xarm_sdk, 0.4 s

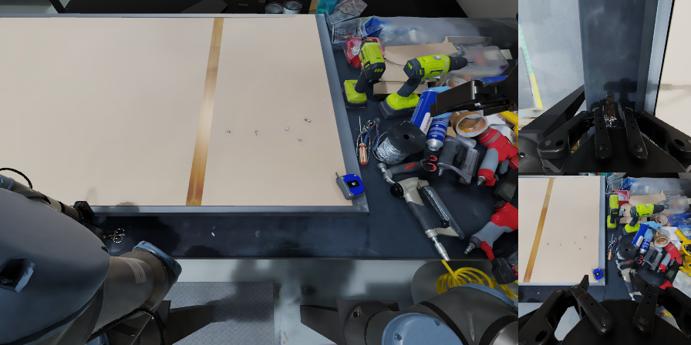R 375 -361 378, 45 1 -89, 2 -100 0, 87. L 256 474 -8, 0 -1 -100, 100 0 0, 32. Camera 88 -11 692, 46 -1 -89, 0 -100 1
right.set_servo_cartesian([374.7, -360.6, 378.0, 179.7, -26.9, 1.4])
right.set_gripper_position(847)
left.set_servo_cartesian([255.9, 473.8, -7.9, -179.8, 0.3, 90.0])
left.set_gripper_position(311)

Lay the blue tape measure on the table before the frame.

left.set_servo_cartesian([256.1, 474.2, 18.1, -179.8, 0.3, 90.1])
left.set_gripper_position(582)
